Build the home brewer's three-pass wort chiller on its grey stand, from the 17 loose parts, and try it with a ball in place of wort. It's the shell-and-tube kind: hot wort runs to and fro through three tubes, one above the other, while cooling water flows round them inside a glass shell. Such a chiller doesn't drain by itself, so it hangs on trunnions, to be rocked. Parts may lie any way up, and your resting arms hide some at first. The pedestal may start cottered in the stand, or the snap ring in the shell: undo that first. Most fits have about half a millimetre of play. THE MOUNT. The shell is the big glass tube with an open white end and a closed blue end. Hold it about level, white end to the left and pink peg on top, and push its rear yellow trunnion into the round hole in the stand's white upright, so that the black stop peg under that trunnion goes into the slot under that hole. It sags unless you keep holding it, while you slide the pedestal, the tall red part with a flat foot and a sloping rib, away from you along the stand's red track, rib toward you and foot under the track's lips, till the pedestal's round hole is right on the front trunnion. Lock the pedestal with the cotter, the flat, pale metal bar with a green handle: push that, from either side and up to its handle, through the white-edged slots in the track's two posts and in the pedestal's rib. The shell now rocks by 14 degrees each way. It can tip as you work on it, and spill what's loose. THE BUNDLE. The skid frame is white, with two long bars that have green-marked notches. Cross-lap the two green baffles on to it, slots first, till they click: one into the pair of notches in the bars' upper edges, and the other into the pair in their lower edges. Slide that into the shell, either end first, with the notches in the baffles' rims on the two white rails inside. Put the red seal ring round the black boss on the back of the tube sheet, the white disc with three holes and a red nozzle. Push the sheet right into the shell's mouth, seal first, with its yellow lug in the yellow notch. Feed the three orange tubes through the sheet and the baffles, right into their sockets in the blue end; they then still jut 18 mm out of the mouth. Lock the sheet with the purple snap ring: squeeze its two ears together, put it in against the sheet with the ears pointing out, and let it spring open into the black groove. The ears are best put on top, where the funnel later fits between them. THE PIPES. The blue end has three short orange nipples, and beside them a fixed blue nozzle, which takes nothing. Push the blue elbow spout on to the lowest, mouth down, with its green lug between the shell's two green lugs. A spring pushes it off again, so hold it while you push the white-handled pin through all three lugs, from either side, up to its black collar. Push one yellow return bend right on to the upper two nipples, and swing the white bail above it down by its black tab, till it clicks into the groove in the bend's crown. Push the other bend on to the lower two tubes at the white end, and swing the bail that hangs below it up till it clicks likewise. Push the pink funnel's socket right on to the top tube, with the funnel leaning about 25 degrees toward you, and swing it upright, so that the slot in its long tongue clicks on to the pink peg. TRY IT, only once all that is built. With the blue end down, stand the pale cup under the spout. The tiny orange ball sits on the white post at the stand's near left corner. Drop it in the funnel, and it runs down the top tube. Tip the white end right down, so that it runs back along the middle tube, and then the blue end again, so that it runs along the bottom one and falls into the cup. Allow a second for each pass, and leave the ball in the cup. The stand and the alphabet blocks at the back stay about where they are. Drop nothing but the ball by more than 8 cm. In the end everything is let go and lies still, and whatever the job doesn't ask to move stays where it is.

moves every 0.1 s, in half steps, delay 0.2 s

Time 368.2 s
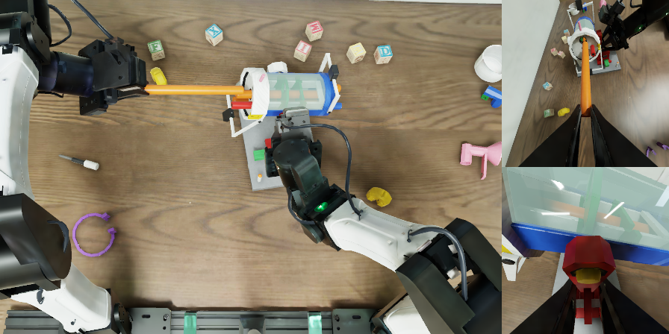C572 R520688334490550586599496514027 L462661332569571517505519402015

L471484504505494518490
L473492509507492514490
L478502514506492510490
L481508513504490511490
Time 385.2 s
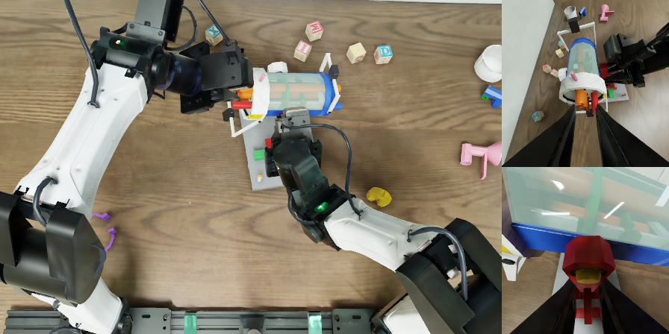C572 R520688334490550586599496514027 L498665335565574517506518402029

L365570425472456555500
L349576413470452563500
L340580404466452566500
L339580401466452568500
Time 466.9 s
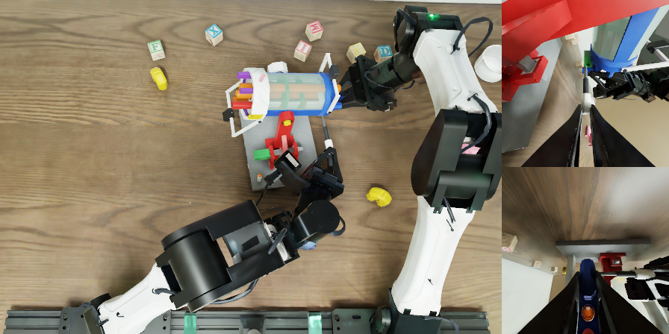C572 R552694353437577491516501401020 L552691325539510591522402501013

L501490503
L501492503
L501492503
L501494503
L501496503
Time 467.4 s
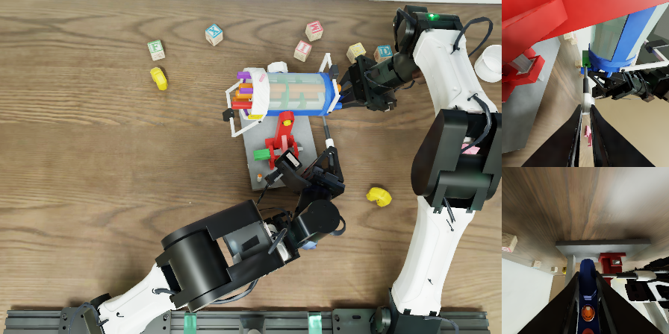C572 R552694353437577491516501401020 L552691325539509592522402500013

hold
hold
hold
hold
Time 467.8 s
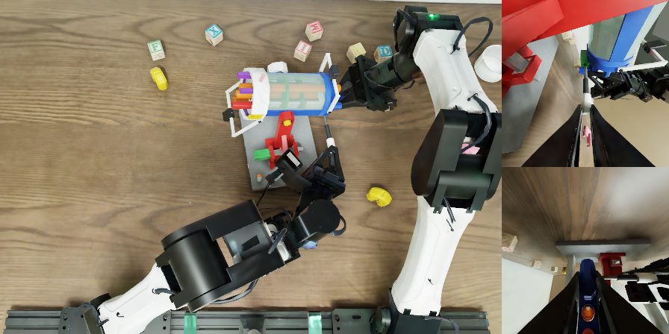C572 R552694353437577491516501401020 L552690325539508592521402500013

hold
L497502501
L497504501
L497506501
L497508501
L497508501
L498508499
L498508499
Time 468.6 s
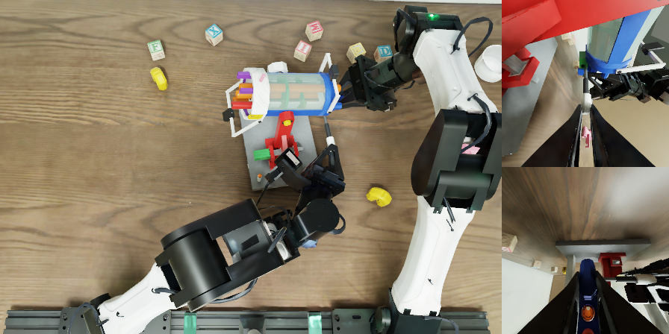C572 R552694353437577491516501401020 L552690326540507592520402499013

L498508499
L498508499
L498508499
L498508499
L498508499
L498508499
L498508499
L498508499
L498508499
L498508499
L497508501
L499508502
L499508502
L498508504
L498506504
L498502504
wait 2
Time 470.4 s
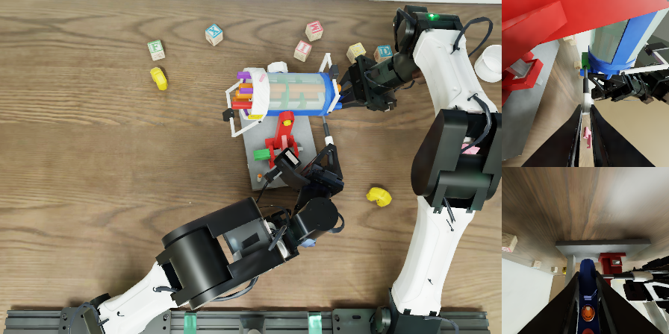C572 R552694353437577491516501401020 L551691326539508592521402500013

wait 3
L500500504
R496498500 L500500509
R496498500 L499500511
R496498500 L501498512
R496498500 L500498513
R496498500 L499498515
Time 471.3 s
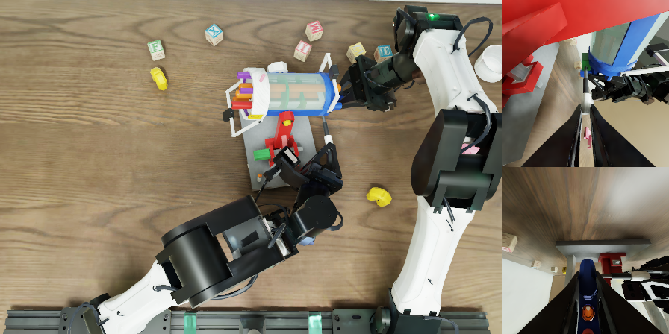C572 R552694353437577491516501401020 L551691327540508591521402500013

R496498500 L499498515
R496498500 L501498516
R496498500 L502498514
R496498500 L502498514
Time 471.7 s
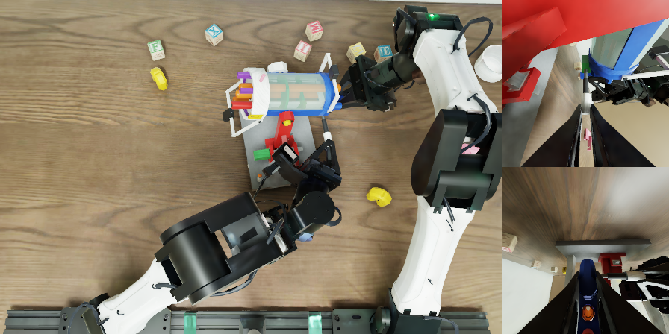C572 R552694353437577491516501401020 L551691329540508591521402500013

R496498500 L501498512
R496498500 L500498509
R496498500 L502498505
R496498500 L503498504
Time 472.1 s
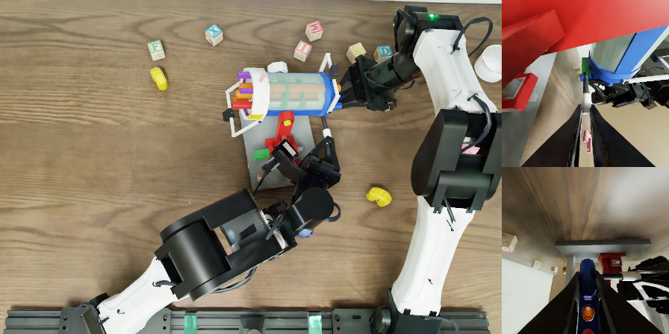C572 R552694353437577491516501401020 L550691330540508591521402500013

R496498500 L503498504
R496498500 L502498505
R496498500 L503498504
R496498500
R496498500
R496498500
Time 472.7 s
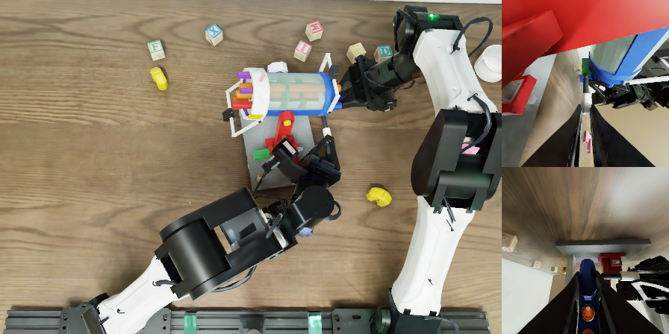C572 R552694353437577491516501401020 L551691331540508591521402500013

R496498500
R496498500
R496498500
R496498500 L501498503
R496498500 L500498509
R496498500 L498500513
R496498500 L498498514
R496498500 L497500516
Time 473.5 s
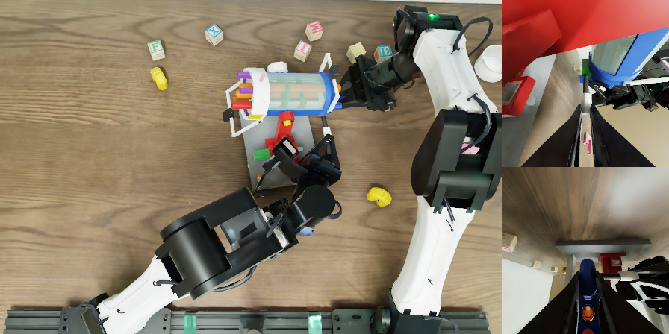C572 R552694353437577491516501401020 L551691332539508592521402500013

R496498500 L497498516
R496498500 L497500512
R496498500 L498500508
R496498500 L497500505
